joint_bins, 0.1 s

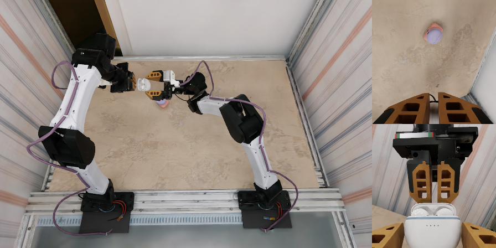R joints 36 133 89 69 -57 -1, 380 141 251, -9 97 22, 94 0 35, 49. L joints -9 99 106 -74 18 -98, 378 196 256, 33 -35 -88, 93 -2 36, 3. Camera -174 0 939, 49 0 -87, -1 -100 0

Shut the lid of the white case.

128 128 128 128 128 128 22 128 128 128 128 129 128 10
